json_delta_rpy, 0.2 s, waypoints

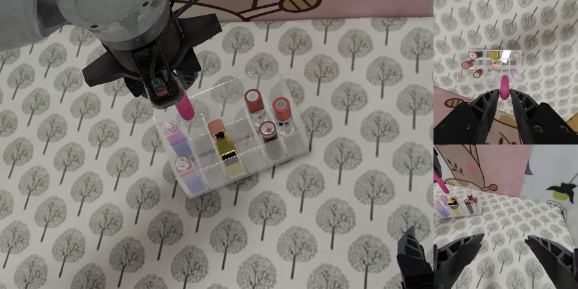R 363 -304 132, 79 20 -58, 27 -96 2, 79. L 512 10 160, 12 6 -99, -46 89 0, 18. Camera 170 -217 713, 42 26 -87, 14 -97 -21

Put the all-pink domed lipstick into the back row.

{"left": {"position": {"x": -0.4, "y": -0.3, "z": -14.3}, "rotation": {"roll": 0.2, "pitch": -0.2, "yaw": -0.4}, "grip": 0.00}}
